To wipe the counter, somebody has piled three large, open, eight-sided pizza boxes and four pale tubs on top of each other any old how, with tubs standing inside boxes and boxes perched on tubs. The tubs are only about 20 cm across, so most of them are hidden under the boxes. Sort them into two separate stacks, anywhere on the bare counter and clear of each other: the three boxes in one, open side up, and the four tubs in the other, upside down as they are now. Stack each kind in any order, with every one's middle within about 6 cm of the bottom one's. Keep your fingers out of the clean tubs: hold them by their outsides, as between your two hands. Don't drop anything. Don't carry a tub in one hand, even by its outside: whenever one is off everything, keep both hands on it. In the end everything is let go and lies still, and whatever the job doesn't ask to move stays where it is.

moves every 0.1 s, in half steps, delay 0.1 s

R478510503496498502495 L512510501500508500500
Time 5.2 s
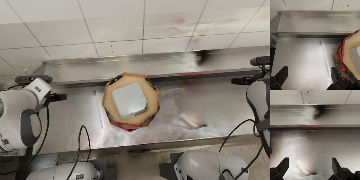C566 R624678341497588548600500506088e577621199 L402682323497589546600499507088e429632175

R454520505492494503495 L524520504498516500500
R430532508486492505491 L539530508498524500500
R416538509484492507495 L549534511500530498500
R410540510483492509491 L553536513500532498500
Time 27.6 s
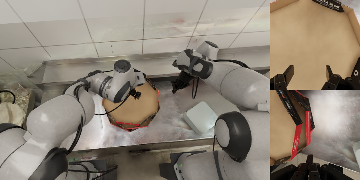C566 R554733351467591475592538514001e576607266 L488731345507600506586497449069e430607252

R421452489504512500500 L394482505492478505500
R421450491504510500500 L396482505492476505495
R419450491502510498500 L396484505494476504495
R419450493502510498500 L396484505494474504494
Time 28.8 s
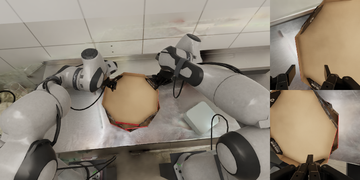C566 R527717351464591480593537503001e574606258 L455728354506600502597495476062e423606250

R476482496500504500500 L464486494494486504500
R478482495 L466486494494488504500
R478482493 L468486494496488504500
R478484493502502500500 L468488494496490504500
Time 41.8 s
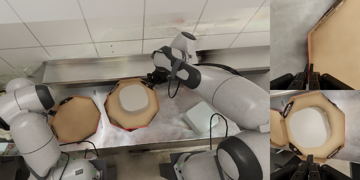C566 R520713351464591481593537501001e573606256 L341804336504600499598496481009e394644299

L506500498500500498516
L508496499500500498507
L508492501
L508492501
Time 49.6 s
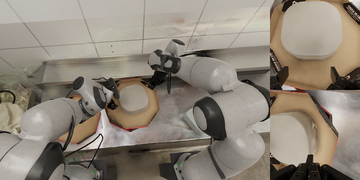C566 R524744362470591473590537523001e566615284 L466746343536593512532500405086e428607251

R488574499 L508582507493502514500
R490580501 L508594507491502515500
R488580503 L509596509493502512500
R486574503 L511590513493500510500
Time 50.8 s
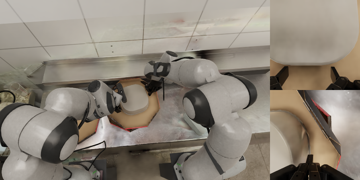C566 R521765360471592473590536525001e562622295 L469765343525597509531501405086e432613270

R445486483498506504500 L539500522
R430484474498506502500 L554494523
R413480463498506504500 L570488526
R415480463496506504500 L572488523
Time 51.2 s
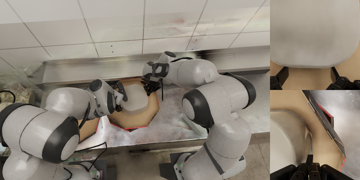C566 R519765360472592474590535525000e561622294 L470765345523597509533501406086e433613270

R419478461494504504500 L574488521498504494500
R419462459492504505500 L576470521498504494500
R421444459492504505500 L576452521498504494500
R421414461492504506500 L574420521499506492500
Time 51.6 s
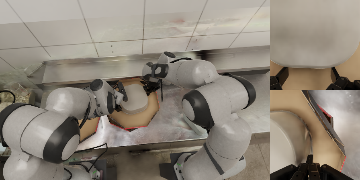C566 R518765361472593475591534525000e561621293 L469765345521597509533501406086e433613269

R421386459492504506500 L574392521499506492500
R423366455490502507500 L573372517499506492500
R425386451490502507500 L575394513500506494500
R425384449488502507500 L573392511500506494500
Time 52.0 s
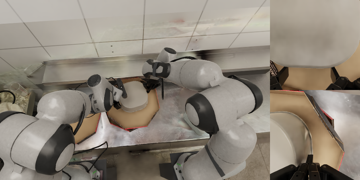C566 R518755362472593477591533526000e562618289 L469755346522597508534500406086e431610262

R424416445488502507500 L573422507500506496500
R424438445486502507500 L571444508500506496500
R422456447486502507500 L571462508500506496500
R422466447486502507500 L571474510500506496500
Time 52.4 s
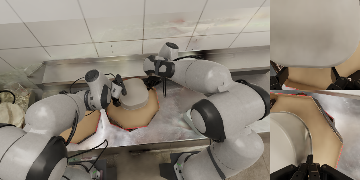C566 R518747362473594478591533526000e564614283 L469746346522597508534500406086e429608254

R423470449486502507500 L571478510500506496500
R423470449486502507500 L571478512502506496500
R421470451486502507500 L571478512502506496500
R421470451486502507500 L569478512502506496500
R442454446486502507500 L589462508502506496500
R462438442486502507500 L609444505502506496500
R490434439486504507500 L636440499502506496500
R510436435489504509500 L656442496502506496500
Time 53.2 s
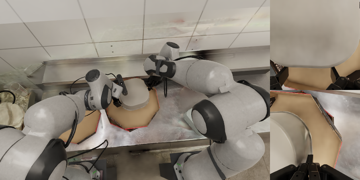C566 R521745361473594477591533525000e565614282 L471744345522597508533500406086e429607253

R492446438489502509500 L640454501502506494500
R496458436491500511500 L642464499500506494500
R498464438491498511500 L644472499500506496500
R510470435491498511500 L656476498500506496500
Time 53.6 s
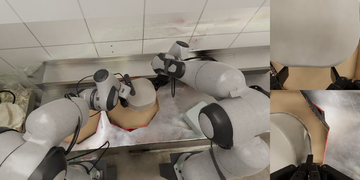C566 R531742359473593477592532523000e569611277 L482740343523597509534501406086e430607250

R492470442491498509500 L640478503500506496500
R496470442491498511500 L644484503500506494500
R498470442491496511500 L647492505500506494500
R510472441491496511500 L658496502500506494500
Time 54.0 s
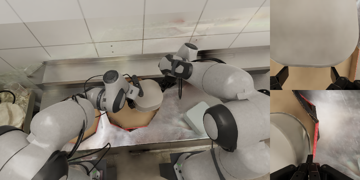C566 R541743356473594477592532523000e571610275 L492738340522597509533501406086e432607250

R493470446491498511500 L641496507500506494500
R497470446491498511500 L645498507500506494500
R501472448493498510500 L649500507500504494500
R511474445493498510500 L661502504502504494500
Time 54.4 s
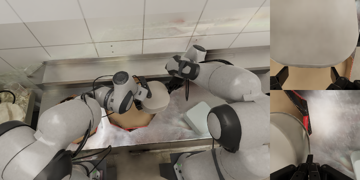C566 R552744354474594477592532523000e574609273 L502738338522597508533500406086e434608253

R493472448491498511500 L643502507502504494500
R495474448491498513500 L647502507501504492500
R499476450491498513500 L651504506501504492500
R509478447491498513500 L661504506501504492500
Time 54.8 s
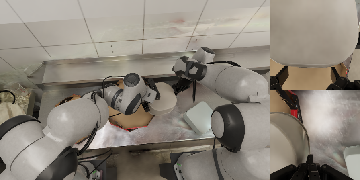C566 R562745351474594477592531523000e576609272 L513739336521598508533500406086e437609256

R491474450491498513500 L645504509501504492500
R495476450491498513500 L647506507501504490500
R497476450491498513500 L651506506501504490500
R507480447491498513500 L663508504501504490500
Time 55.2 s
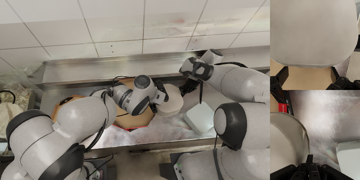C566 R572747349474594477592531523000e578609272 L523740334520598508533500406086e441611259

R489476451491498513500 L643506507501504490500
R491478450491498513500 L647506507501504490500
R493482452491498513500 L651508506501504492500
R503486450491498513500 L661510504501504492500
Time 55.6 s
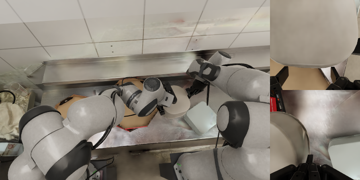C566 R583748347475594477592531524000e580609272 L534741332521598508533500406086e445613263

R485484455491500515500 L643508507501504492500
R487488455491500515500 L647512507501504490500
R489492457491500515500 L649516509503504490500
R499500456489498515500 L661518508503504490500
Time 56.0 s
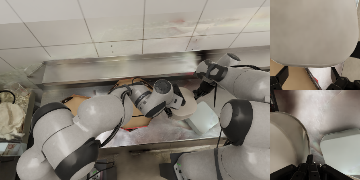C566 R593749344475594477592530524000e582609271 L544743329520598507533500405086e450616265

R481498461489498515500 L643514511503504490500
R486504463489500515500 L649516511503504490500
R490508465489500515500 L653518514503502488500
R500512466489500513500 L665520512503502488500
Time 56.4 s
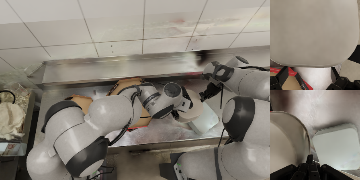C566 R603750341475594477592531524000e584609272 L554745326519598507532500405086e456620268

R482508469491500513500 L647514517503502488500
R486512469491500515500 L649520517503502488500
R488516471491498515500 L653522516505502488500
R498522468491498515500 L663528516505502488500
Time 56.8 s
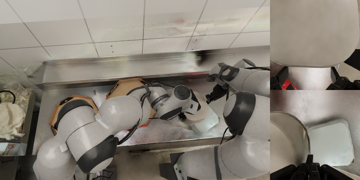C566 R613753338475594477592530524000e586611275 L564748324519598506532500405086e462625270

R480518471489500515500 L645524517505502486500
R482522471489500515500 L647528517505504486500
R482528473489500517500 L649536519505504486500
R490536473491500517500 L657542518505504486500
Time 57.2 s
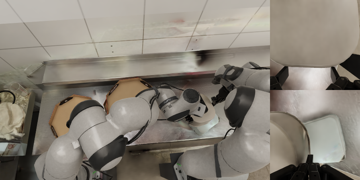C566 R623757336476594477592530524000e589613280 L574752321519598506532500405086e468630272

R474528476491502517500 L640532519505502486500
R472536476491502517500 L640542519505502486500
R469544478491502519500 L638548521505502486500
R467558480491504519500 L636562521507502486500
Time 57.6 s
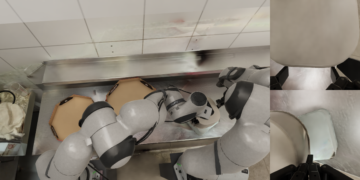C566 R633763334478594476592528526000e592616285 L583757319519598505532499405086e475638273

R465568478491504521500 L634572522507502486500
R449554481491506521500 L618558525507502486500
R437554486493506520500 L606558527507502486500
R425550491493506522500 L596552532507500486500
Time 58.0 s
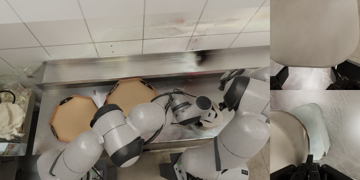C566 R640772332479594475593528526000e595621293 L590766318518598505531499405086e481646274

R417548493493506522500 L588548534507500486500
R413536492493506522500 L584538533507500484500
R409532490493506522500 L582532533507500484500
R407526490495506522500 L578526533507500484500
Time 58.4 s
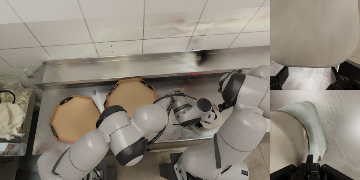C566 R642778332479594475593528526000e597626297 L592773318517598505531499405086e484652274

R405522490495506522500 L578524533509500481500
R405520490495506522500 L576520531509500481500
R405512488493506522500 L576514531509500481500
R405512488493506522500 L578512531509500481500
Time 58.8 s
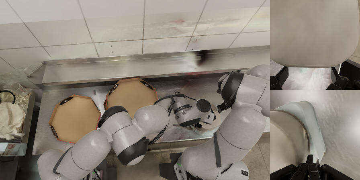C566 R642782332479594475593528526000e598628300 L592777318516599505532499405086e486655275

R405518488493506522500 L578514533509502481500
R405522486493506522500 L578516531509502479500
R403524486493506522500 L576514531509502479500
R405522484493506522500 L578510531509502479500
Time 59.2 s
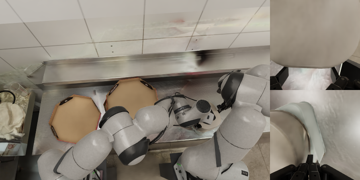C566 R642783333479594475593528526000e598628300 L592779318516599505532499405086e486656275

R405520484493504520500 L578504531509502479500
R407518484493504520500 L580500533509502479500
R407518484493504520500 L580496533509502479500
R405518484493504520500 L580496533509502479500
